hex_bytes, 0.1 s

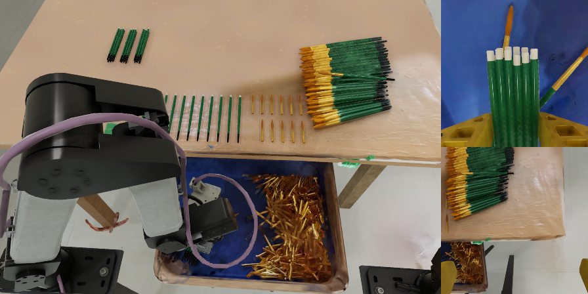R 381 251 329, 4 89 46, 100 0 -7, 94. L -71 692 223, 11 93 36, 94 2 -34, 33. Camera 561, -3 84 53, 100 4 0

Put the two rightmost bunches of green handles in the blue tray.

8008008008008008000007F77FB80E8097FB804AE9
